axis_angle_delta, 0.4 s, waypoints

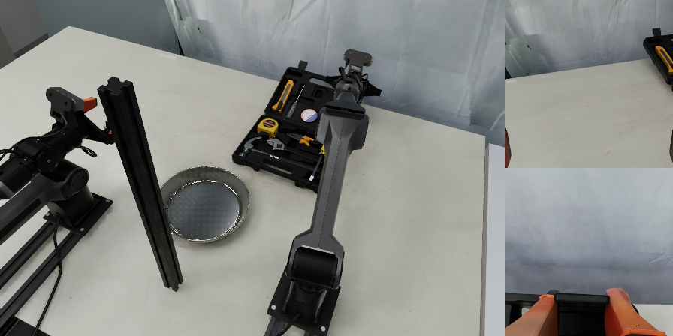R 683 -226 98, 85 0 -53, -1 -100 -1, 28. L 164 276 209, 97 -15 -18, -16 -98 -7, 100. Camera -360 -310 797, 62 25 -74, 39 -92 2

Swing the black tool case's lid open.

right position: 1.1 -0.3 -2.5; rotation: -0.76 -0.39 0.52 0.9; gripper: 2.4
